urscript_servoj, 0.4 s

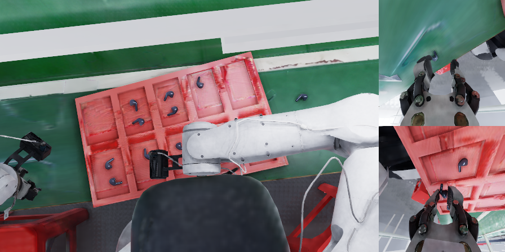R joints -4 -66 -17 -112 -18 7 78, 265 -43 64, 0 -1 -100, 100 -7 0, 19. L joints 5 -2 21 -117 21 -9 -58, 253 400 57, 0 -1 -100, -67 -75 0, 41. Camera 163 -2 1221, 16 -2 -99, -12 -99 0
servoj([-0.0731, -1.1441, -0.2889, -1.9541, -0.3167, 0.1225, 1.3616]) # right
rq_move(215) # right
servoj([0.0889, -0.0267, 0.3709, -2.0413, 0.3697, -0.1512, -1.0083]) # left
rq_move(168) # left

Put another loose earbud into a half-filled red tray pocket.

servoj([-0.0041, -1.3079, -0.3546, -1.8566, -0.2467, 0.0790, 1.2946]) # right
rq_move(229) # right
servoj([0.1005, -0.0069, 0.3827, -1.9613, 0.3438, -0.1542, -0.9683]) # left
rq_move(166) # left
